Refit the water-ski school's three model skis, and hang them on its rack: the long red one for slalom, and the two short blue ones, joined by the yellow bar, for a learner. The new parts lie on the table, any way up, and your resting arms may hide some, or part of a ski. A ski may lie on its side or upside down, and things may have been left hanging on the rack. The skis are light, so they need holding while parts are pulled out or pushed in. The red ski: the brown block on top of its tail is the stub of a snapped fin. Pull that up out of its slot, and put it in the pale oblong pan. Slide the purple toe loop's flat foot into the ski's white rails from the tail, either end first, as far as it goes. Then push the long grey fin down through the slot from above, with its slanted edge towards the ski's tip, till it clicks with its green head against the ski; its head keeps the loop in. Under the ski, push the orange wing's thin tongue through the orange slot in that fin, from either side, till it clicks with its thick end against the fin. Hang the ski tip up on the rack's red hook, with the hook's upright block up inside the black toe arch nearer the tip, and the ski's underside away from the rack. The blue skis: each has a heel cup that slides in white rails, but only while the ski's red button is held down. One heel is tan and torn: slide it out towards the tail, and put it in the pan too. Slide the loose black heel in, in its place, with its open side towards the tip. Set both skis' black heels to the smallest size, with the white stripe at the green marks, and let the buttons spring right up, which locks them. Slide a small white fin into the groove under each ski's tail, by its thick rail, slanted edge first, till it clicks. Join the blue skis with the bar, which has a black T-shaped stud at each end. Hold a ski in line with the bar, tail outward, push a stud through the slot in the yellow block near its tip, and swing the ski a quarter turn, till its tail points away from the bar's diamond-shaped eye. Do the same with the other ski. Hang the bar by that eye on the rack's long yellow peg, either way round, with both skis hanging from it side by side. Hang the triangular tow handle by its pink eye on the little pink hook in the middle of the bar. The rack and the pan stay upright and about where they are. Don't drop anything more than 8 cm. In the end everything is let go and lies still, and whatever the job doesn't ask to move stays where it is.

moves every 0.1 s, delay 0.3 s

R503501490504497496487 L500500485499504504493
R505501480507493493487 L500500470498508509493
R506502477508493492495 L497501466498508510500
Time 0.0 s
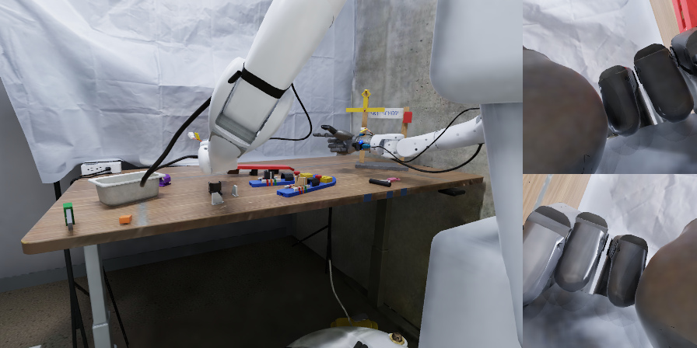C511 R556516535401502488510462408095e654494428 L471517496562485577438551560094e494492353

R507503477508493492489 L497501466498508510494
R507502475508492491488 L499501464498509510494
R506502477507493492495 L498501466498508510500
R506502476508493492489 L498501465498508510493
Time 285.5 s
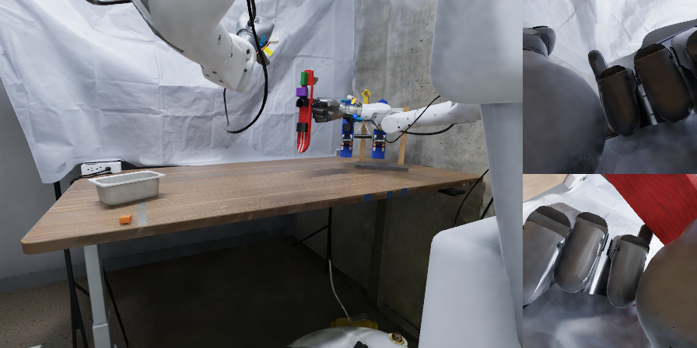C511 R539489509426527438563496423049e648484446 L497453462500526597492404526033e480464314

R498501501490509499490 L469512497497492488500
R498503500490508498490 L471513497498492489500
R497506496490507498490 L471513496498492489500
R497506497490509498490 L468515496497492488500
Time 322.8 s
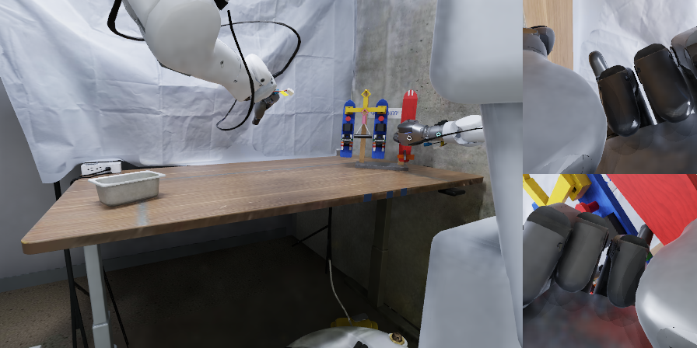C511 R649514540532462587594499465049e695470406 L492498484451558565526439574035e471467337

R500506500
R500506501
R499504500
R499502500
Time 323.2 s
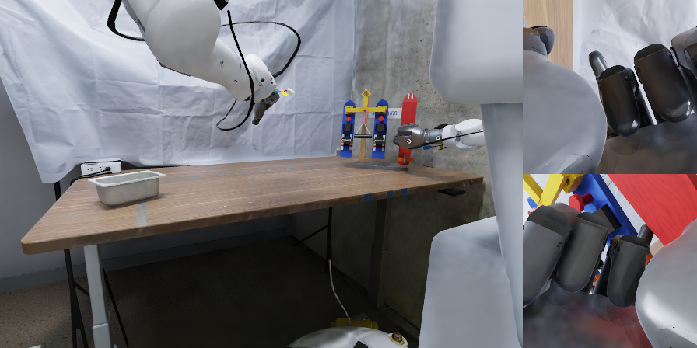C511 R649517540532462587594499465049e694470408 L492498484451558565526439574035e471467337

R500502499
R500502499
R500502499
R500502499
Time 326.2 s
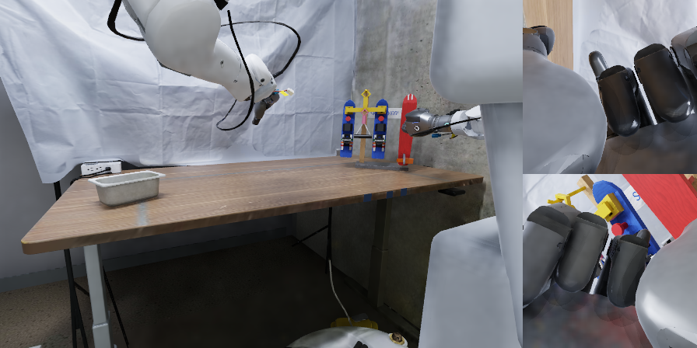C511 R649501519545459579588503452067e703457397 L492498484451558565526439574035e471467337

hold
hold
hold
hold
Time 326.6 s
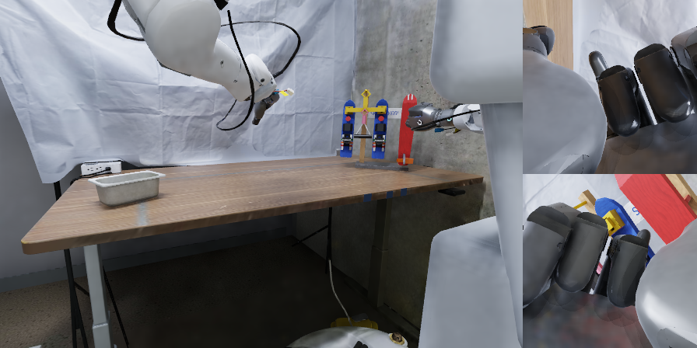C511 R651497517547459578586503449067e704454396 L492498484451558565526439574035e471467337

hold
hold
hold
hold
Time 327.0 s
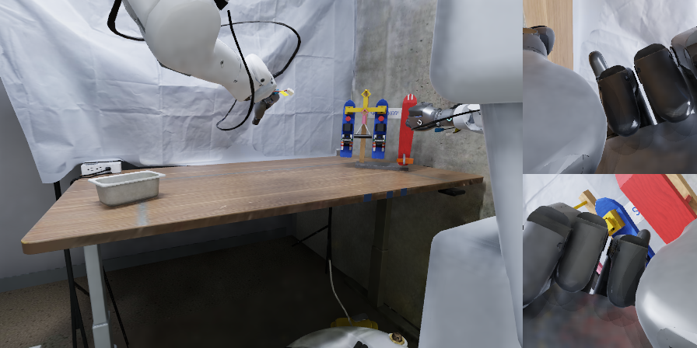C511 R650497517547459578586503450067e704454396 L492498484451558565526439574035e471467337

hold
hold
hold
hold
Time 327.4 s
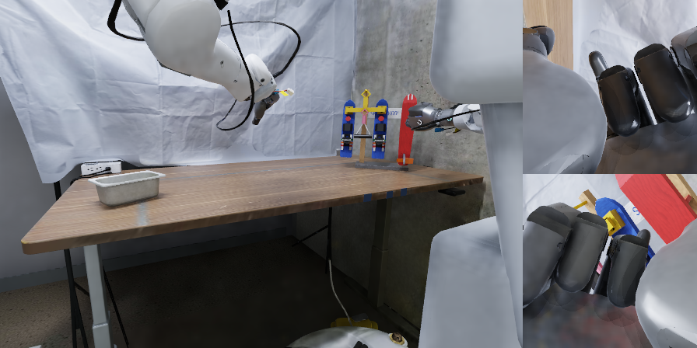C511 R650497517547459578586503450067e704454396 L492498484451558565526439574035e471467337

hold
hold
hold
hold
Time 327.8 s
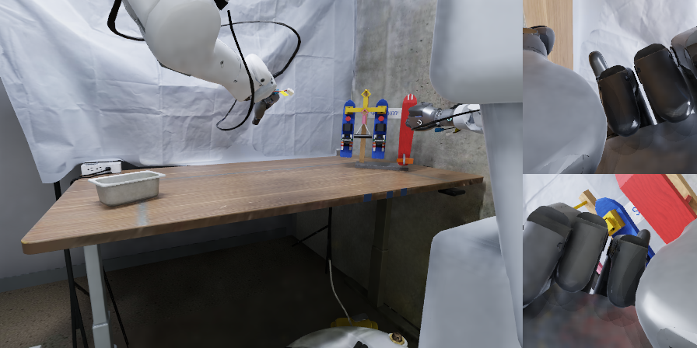C511 R650497517547459578586503450067e704454396 L492498484451558565526439574035e471467337

done
